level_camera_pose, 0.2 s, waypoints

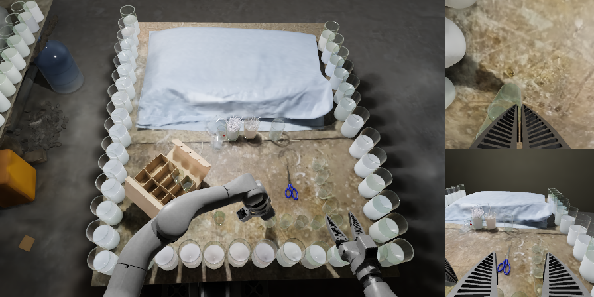R 435 1094 322, -10 40 91, 99 -1 12, 77. L 209 1289 387, 29 95 8, -42 5 91, 4. Camera 1361, 1 88 48, 100 -1 0
R609774330490540591599499512077 L552822347529595508458505591004

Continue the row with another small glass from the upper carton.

R609774330490540591599499512078 L552823346528596508458505591022
